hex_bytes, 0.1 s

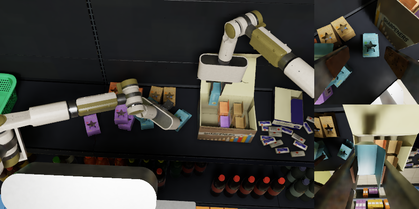R 211 894 668, 0 100 3, 100 0 -10, 28. L 49 993 621, 37 82 44, 76 0 -65, 70. Camera 1083, 0 83 56, 100 0 0

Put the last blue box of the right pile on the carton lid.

800800800800800800B0F7C681881B8137AF7EE2AE
